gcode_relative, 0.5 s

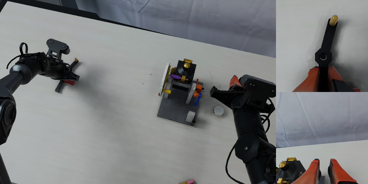R 448 -210 266, 92 13 -38, 4 -97 -22, 14. L 473 354 21, 37 -4 -93, -13 -99 -1, 12. Camera 68 -32 895, 41 10 -91, 25 -97 0

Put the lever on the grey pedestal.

T1 G91 G1 X0.0 Y0.0 Z0.0 A0.0 B0.0 C0.0 S12.3
T2 G91 G1 X2.4 Y0.6 Z2.6 A0.0 B-0.5 C0.1 S23.9
